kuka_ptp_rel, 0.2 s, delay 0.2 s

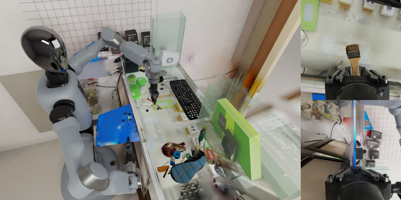R joints -153 -17 55 93 -61 24 74, 298 -207 -6, 15 99 0, 0 0 100, 4. L joints 131 78 -86 -70 149 31 -69, 532 -26 89, -2 -13 -99, 19 -97 12, 23. Camera 255 -861 983, 20 68 -70, 96 -28 0

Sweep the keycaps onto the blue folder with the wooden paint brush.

R: GRIP(0.0)
L: PTP_REL {A1 -0.63, A2 -0.57, A3 -1.09, A4 -3.76, A5 -3.28, A6 -1.93, A7 -0.39}
L: GRIP(0.0)
